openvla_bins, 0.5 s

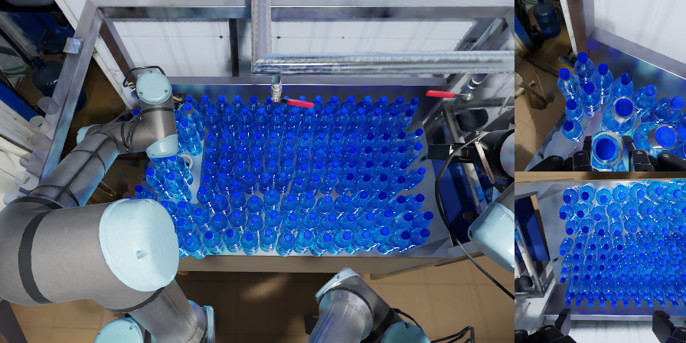R 390 -38 611, 4 -8 100, -100 -3 4, 88. L -301 -188 997, -21 1 98, 87 -45 19, 34. Camera 1064, -1 -41 -91

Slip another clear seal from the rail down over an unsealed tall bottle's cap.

128 128 128 128 128 128 255 129 135 145 128 128 128 0
